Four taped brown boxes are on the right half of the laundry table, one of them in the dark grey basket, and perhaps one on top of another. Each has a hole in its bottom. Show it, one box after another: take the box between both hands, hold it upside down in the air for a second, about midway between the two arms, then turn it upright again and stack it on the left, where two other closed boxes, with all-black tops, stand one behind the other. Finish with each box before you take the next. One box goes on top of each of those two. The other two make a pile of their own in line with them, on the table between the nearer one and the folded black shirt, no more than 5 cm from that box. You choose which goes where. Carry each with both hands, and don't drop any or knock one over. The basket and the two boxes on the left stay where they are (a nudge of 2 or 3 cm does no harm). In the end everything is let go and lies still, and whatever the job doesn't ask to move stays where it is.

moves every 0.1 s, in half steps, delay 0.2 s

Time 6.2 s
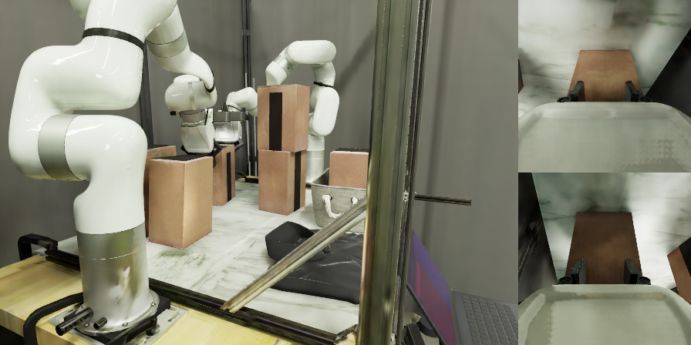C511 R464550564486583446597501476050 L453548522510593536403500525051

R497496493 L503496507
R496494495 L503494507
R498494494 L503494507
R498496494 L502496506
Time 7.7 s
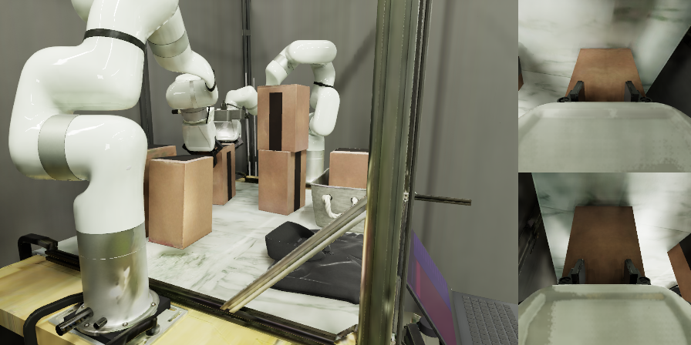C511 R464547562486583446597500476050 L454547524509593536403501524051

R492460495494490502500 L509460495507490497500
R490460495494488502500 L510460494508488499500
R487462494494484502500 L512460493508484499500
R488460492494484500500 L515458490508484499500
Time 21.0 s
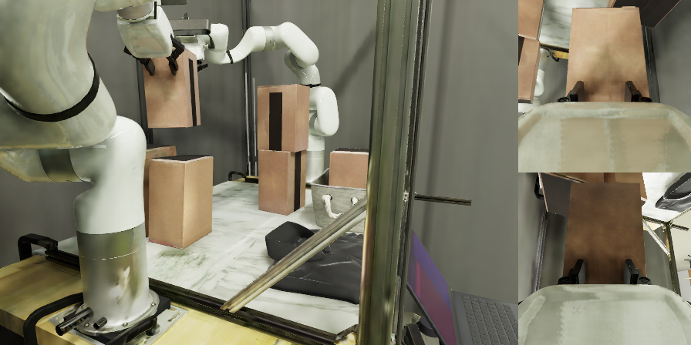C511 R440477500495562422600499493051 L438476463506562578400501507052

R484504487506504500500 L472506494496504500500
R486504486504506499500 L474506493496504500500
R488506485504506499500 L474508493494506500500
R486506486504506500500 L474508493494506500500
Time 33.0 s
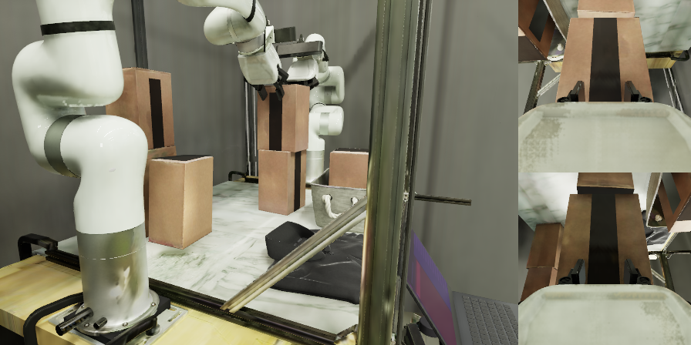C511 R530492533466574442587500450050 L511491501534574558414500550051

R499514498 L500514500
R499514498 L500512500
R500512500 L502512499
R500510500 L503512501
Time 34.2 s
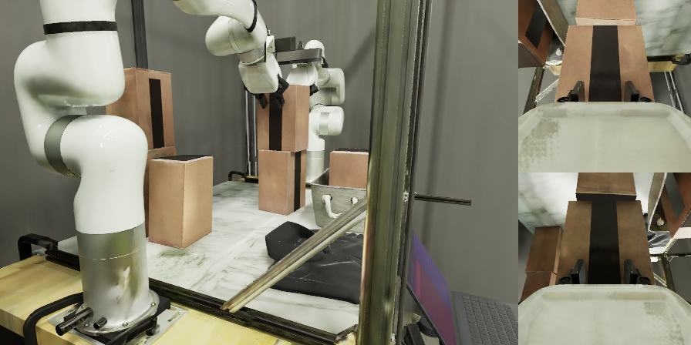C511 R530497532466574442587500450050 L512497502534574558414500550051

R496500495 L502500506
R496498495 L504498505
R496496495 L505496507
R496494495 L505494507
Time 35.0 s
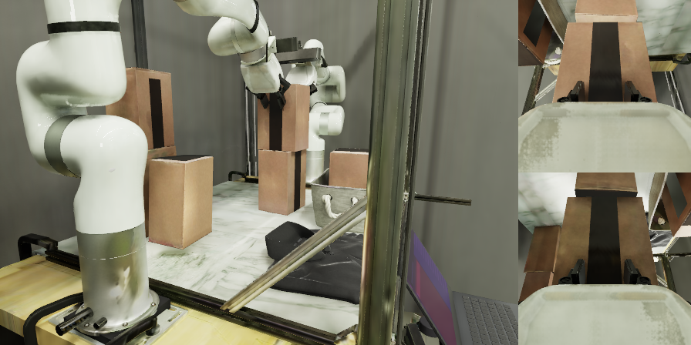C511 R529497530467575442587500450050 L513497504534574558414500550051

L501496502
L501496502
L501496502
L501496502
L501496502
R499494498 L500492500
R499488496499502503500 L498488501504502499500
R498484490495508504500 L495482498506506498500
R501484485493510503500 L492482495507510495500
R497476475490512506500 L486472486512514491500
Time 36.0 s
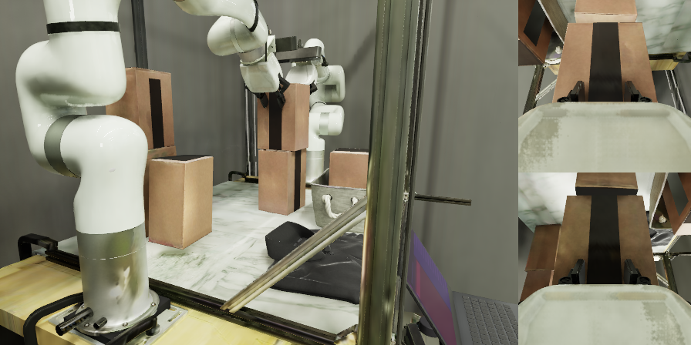C511 R529496530465574442585501448050 L512496503535574558414500552051

R493468466485514512500 L481466479515514490500
R491468459483514513500 L481462473517514487500
R490470457485514512500 L480462469516514485500
R488470457486512514500 L480460469517512487500
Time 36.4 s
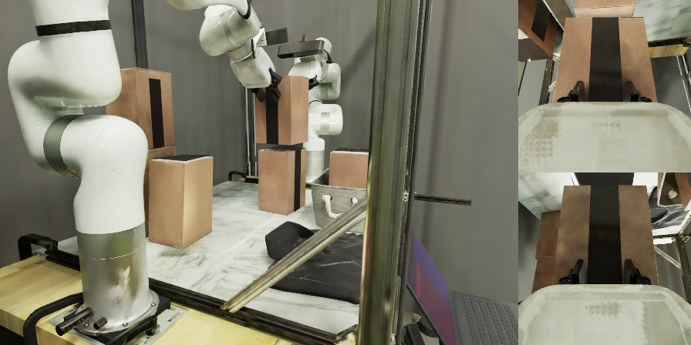C511 R527490524454565440579500439050 L509490500546566560420500561051

R487470456486510514500 L480462471517512487500
R486474458486510514500 L481464473516510485500
R487474460486510514500 L483466472515510484500
R488474462488508513500 L485466472516510485500
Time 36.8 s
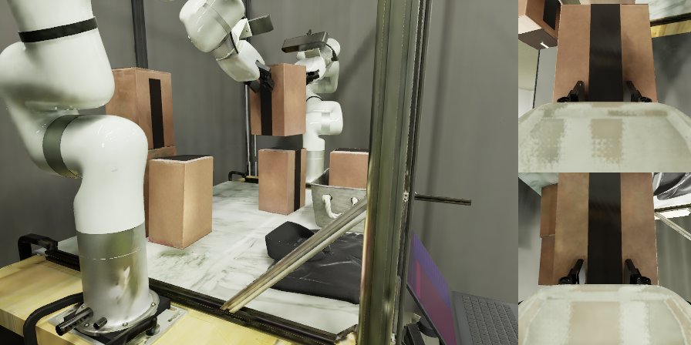C511 R525483515441552438573500432050 L504483494558553562427500568051

R487474460489508515500 L483466472516508485500
R486472463486508514500 L485468472515506484500
R486474465486506514500 L486470473515506484500
R487476466487504516500 L486472473513506484500
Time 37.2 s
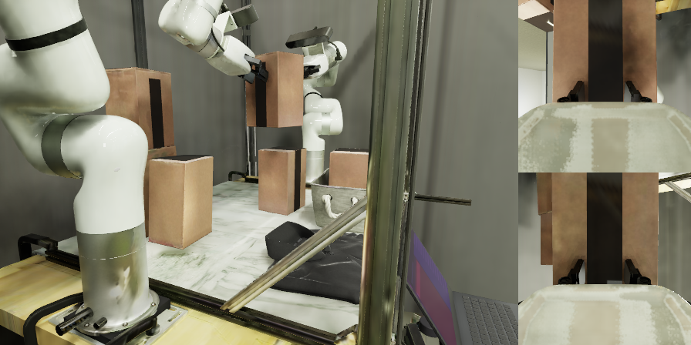C511 R522477507432538437568500427050 L501477488568538563432500573051

R485478467489504517500 L486474475513504484500
R486478469489504515500 L489474476515502484500
R489478470487502516500 L489476476513502484500
R487480473487502516500 L490478478513502484500
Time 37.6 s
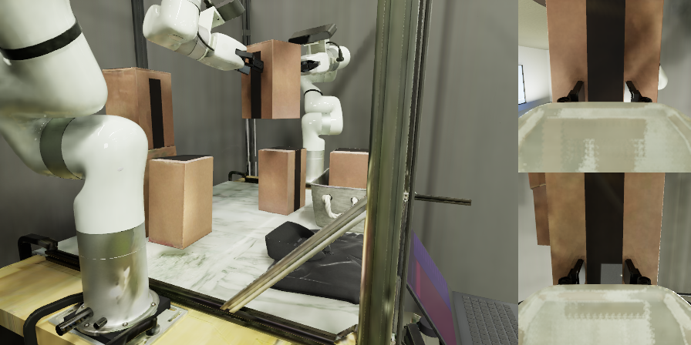C511 R519471500426522436565500424050 L498470482574522564435500576051

R486482475489502515500 L490478480513500484500
R490486480490500512500 L494484483510500488500
R492490484493500509500 L497488486509500490500
R494494490497500508500 L497492493506500493500
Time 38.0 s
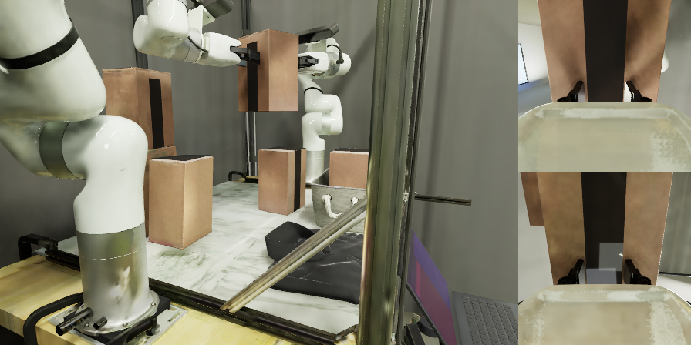C511 R516466495424506435565500424050 L496465478576506565435500576051

R495496493498500505500 L498496494502500495500
R497500497
hold
hold
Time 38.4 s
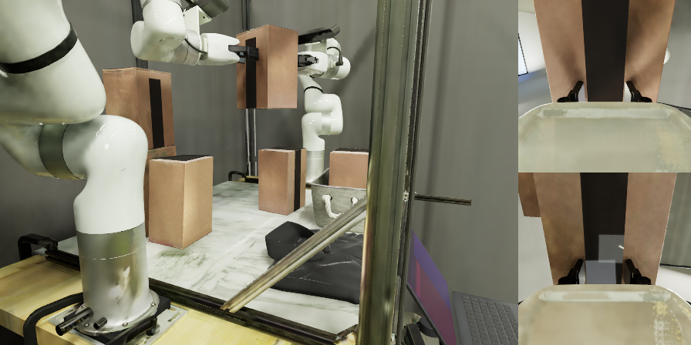C511 R516464493424500435565500424050 L496464476576500565435500576051

hold
R498500501482500486500 L501500502484500485500
R498500501465500470500 L501500502465500470500
R497500499451502457500 L502500499449500457500
R497500499436502445500 L500500500436500445500
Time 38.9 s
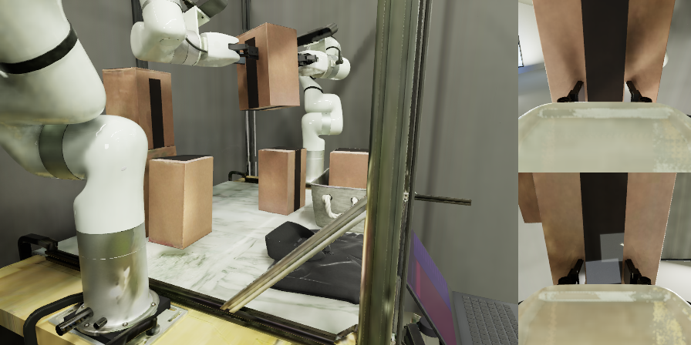C511 R516464493424500435565487425050 L496464476576500565436513575051

R499500498428500440500 L502500499430500439500
R498500501424500435500 L501500502424500435500
R498500501424500435500 L501500502421502434500
R497500499424500435500 L501500502422500436500
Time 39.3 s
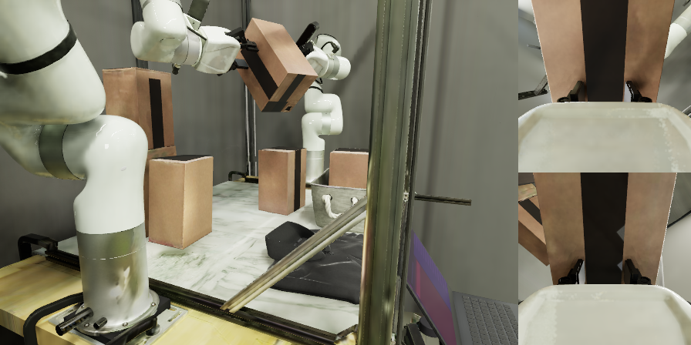C511 R516464492424500435544426448051 L496464476576500565456573552051

R497500499424500435500 L501502502424500435500
R498500501424500435500 L502502499424500435500
R498500501424500435500 L502502499422500436500
R498500501424500435500 L502500499424500435500
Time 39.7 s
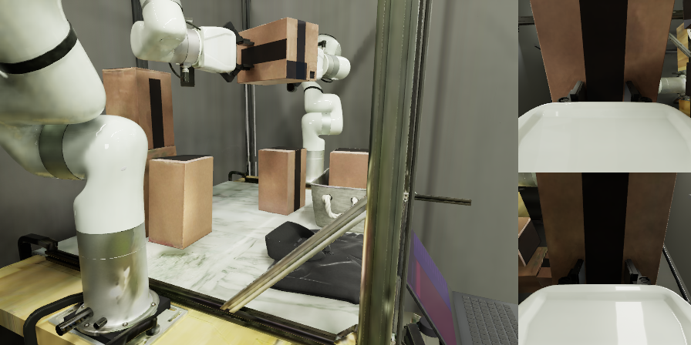C511 R516464492424500435495400505051 L496464476576500565505600494051

R498500501423500433500 L503500501423500433500
R497500499423502433500 L503500501423500433500
R497500499430502439500 L502502499430500439500
R499500498434500444500 L502502499434500444500
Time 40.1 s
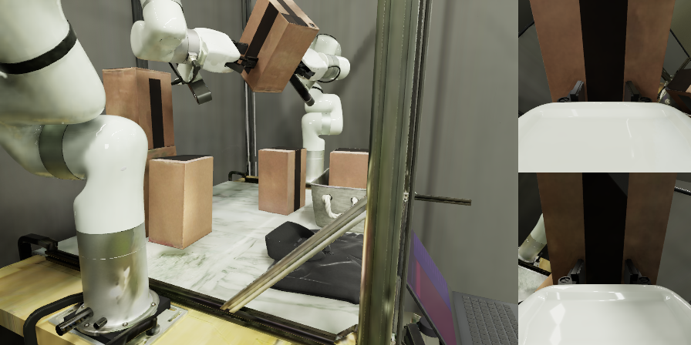C511 R516464492424500435449438559051 L496464476576500565551562441051

R498500501449500455500 L500500500449502455500
R498500501463500469500 L501500502462502467500
R498498501481500484500 L501502502479500484500
hold
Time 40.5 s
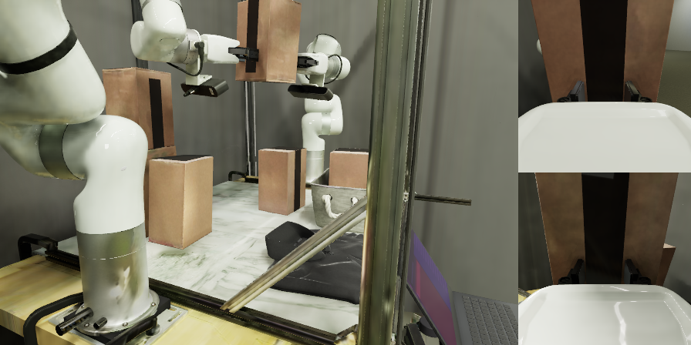C511 R516464492424500435435493576051 L496464476576500565565506424051

hold
hold
hold
hold
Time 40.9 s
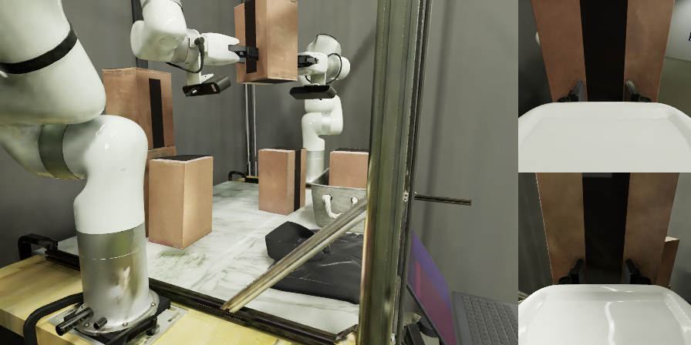C511 R516464492424500435435500576051 L496464476576500565565500424051

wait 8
R497498499516502515500 L500500500518500514500
R497498499533502530500 L500500500535500530500
R497500499551500543500 L502502499551500543500
R498500501564500555500 L503502501564500555500
R498498501570500561500 L501502502570500561500
R498498501576500565500 L502500499576500565500
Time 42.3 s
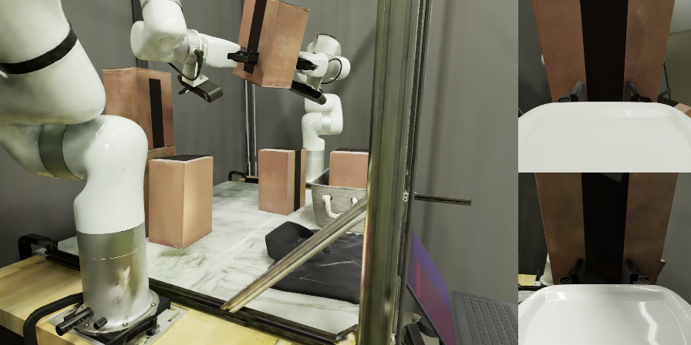C511 R516464492424500435441458569051 L496464476576500565559542431051

R498500501576500565500 L502502499576500565500
R497500499576502565500 L502500499576500565500
R497500499577502567500 L501500502576500565500
R499498498576500565500 L501500502576500565500
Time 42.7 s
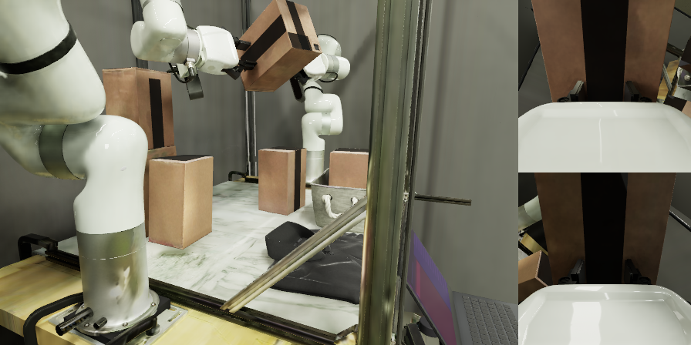C511 R516464492424500435479405525051 L496464476576500565522595476051

R500500500578500564500 L502502499576500565500
R498500501576500565500 L502502499576500565500
R498498501576500565500 L503502501576500565500
R498498501576502565500 L501500502574500566500
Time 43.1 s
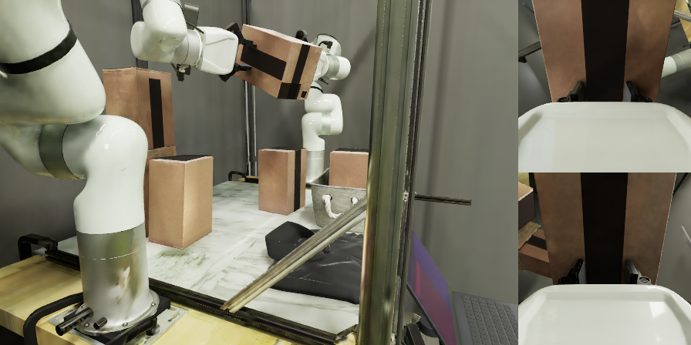C511 R516465492424500435531412464051 L496464476576499565470588536051

R497498499570500561500 L500502500570500561500
R497500499566500556500 L502500499567500558500
R498500501551502545500 L500502500551500545500
R498498501538500533500 L503500501537502531500
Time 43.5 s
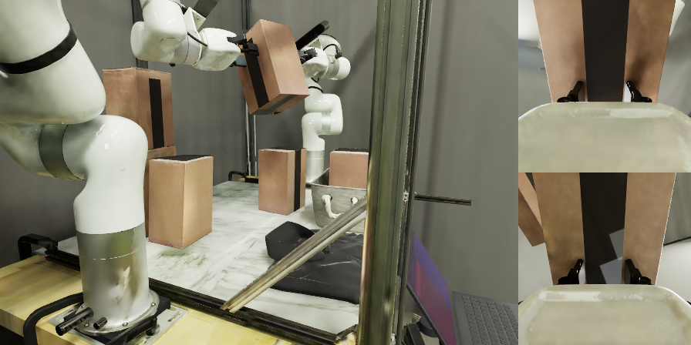C511 R516465492424500435562470427051 L496464476576500565438530573051

R497510493525498510500 L500510494513500523500
R495518487512500491500 L499520485489498517500
R498512488507500491500 L501510485493500509500
R498514488507498491500 L501512485493500509500
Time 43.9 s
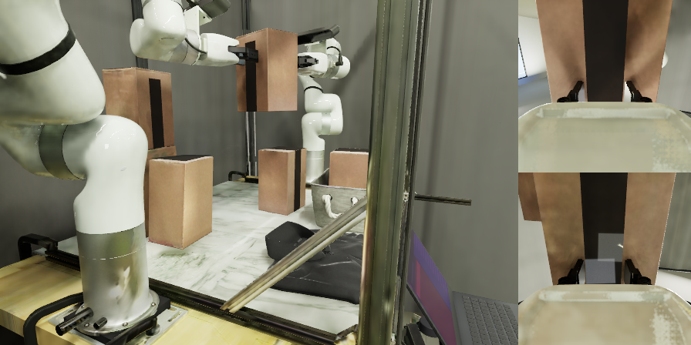C511 R516466492424505435565501424051 L495466475576505565435500576051

R495518487509498490500 L498520484488498513500
R495518487510500488500 L499516481490498512500
R494518485510498488500 L499518481492498512500
R494518485509498490500 L499520481490498512500
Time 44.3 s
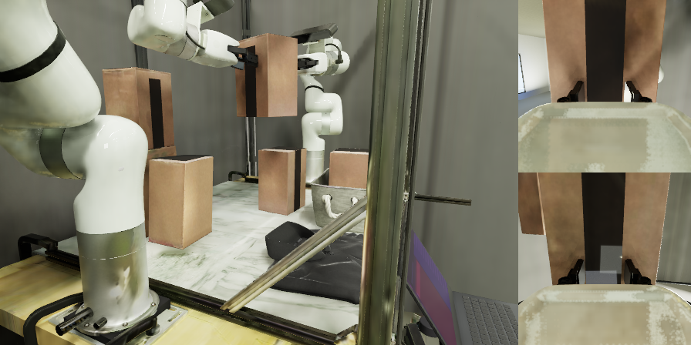C511 R515470489426515435566501425051 L495469472574517565434500575051

R494520485509498490500 L499520481490498512500
R494520485509498490500 L498518479492498512500
R492520486509498490500 L497520480489498511500
R492520486509498490500 L497520482491498510500
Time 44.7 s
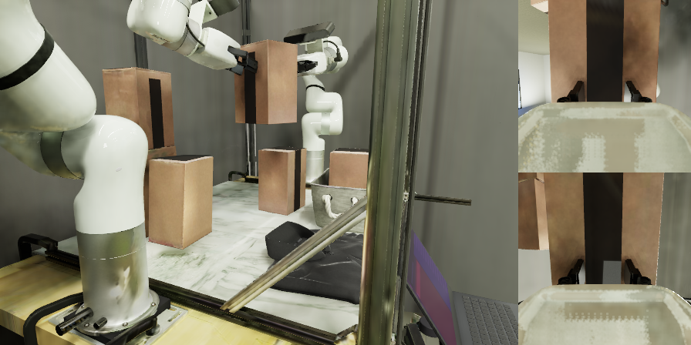C511 R515474486429526435568501427051 L494474468570529565432500573051

R492520486509498490500 L497520482492498512500
R492520486509498490500 L497520480491498510500
R491520486509498490500 L495518482491498510500
R491520486508496493500 L495520482491496510500
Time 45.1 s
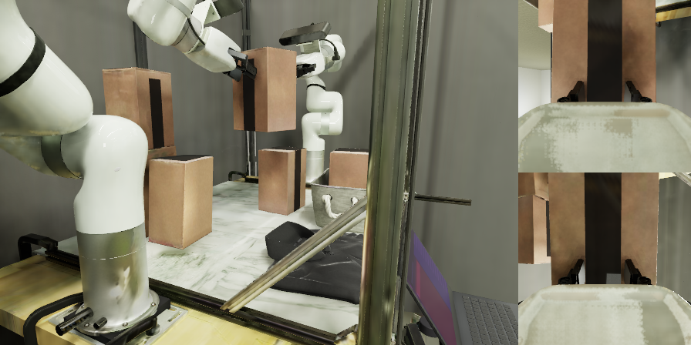C511 R514479483433536435570501428051 L493478464566540564430500572051

R490520485508498493500 L497520482491496510500
R491520486510498492500 L497520482491498510500
R491518486508496493500 L495518482492498507500
R490518485507498491500 L495518482492496507500
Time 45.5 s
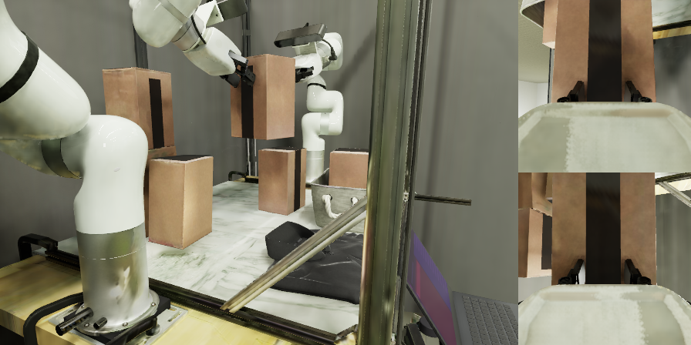C511 R513484480437545437571502430050 L492483460560550562429500570051

R490520485508498493500 L495520482493496509500
R490520485506496493500 L495518482493498509500
R489520487508496493500 L495518482492496507500
R489520487508498493500 L495518482492496507500
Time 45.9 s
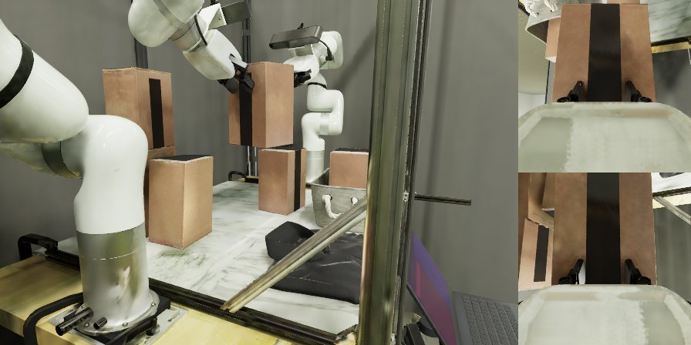C511 R512488478442552438574501432050 L491488456555558560427499568051

R490518485506498493500 L495518482492498507500
R488520485506496493500 L495518482492496507500
R488520485506496493500 L496518484492496507500
R489518487507498495500 L496518484494498507500
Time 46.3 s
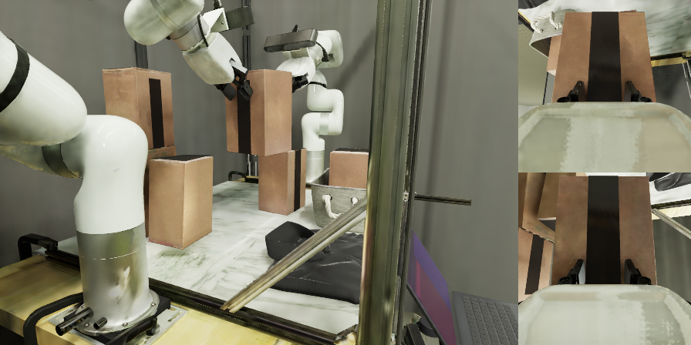C511 R510493475446559439576502435050 L490493453550565557425499566051

R488518485507498495500 L495518482494496507500
R488518485506496493500 L495518482493496505500
R488520485506496493500 L496516484493496505500
R488518485507498495500 L494518485492496507500
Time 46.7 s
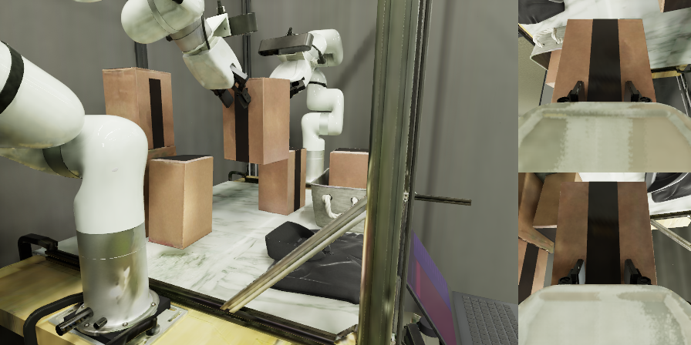C511 R508498472451564441578502437050 L488497449544571555423499563051

R490518485507498495500 L496518484494498507500
R488518485507496495500 L496516484493496505500
R488518485507496495500 L495518482493496505500
R488516485504496494500 L496516484493496505500
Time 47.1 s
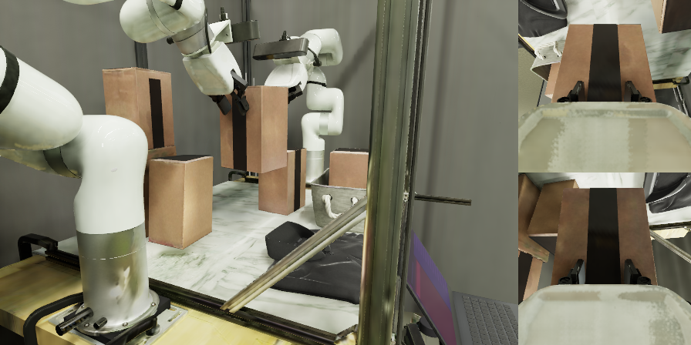C511 R506503470455570444579502439050 L487502446539576552421499561051

R488516485505496496500 L494518485493496505500
R486518486505498496500 L494518485496496506500
R488518485505496496500 L496518484495496504500
R488518485505496496500 L496518484493498505500
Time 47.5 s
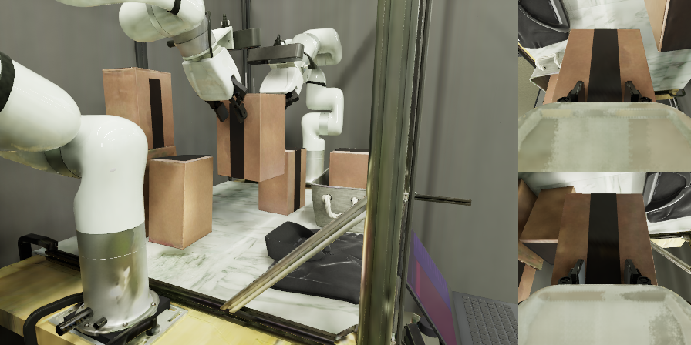C511 R504507467460574446581502442050 L485506442534581549419499558051

R485518484505498496500 L494520485493496505500
R488518485505496496500 L494518485495496504500
R488518485505496496500 L494518485495496504500
R486518486505496496500 L496520484495496504500
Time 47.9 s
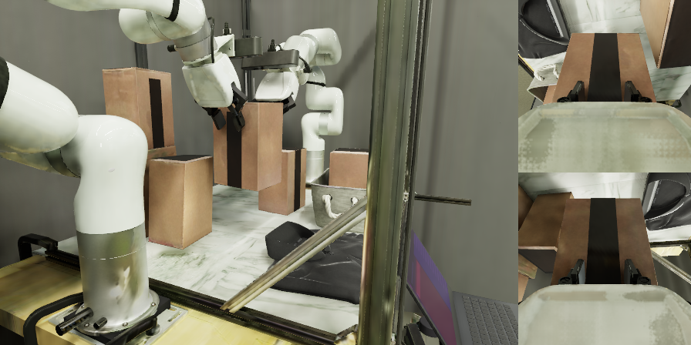C511 R502512465464578449583502445050 L484511438529584545417499555051

R488518485506496498500 L496520484495496504500
R487516483504498499500 L494520485495496504500
R485518484503496497500 L495520487493496505500
R486518486505496496500 L495520487494496502500
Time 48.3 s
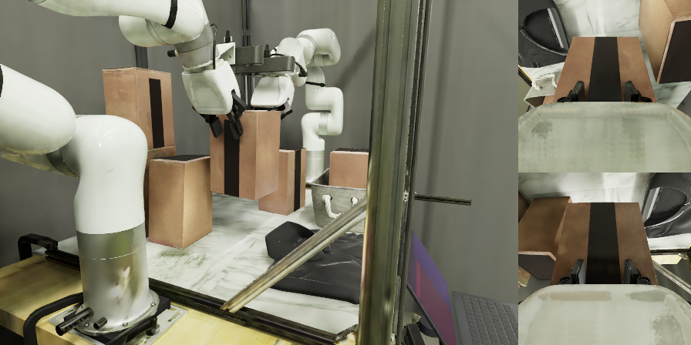C511 R500517462468581451585503448050 L483516435525587543415498552051

R488518485504498499500 L495518487494496502500
R487516483504496499500 L494520485495496504500
R486518486503496497500 L495520487495496504500
R485516484503498497500 L495520487494496502500
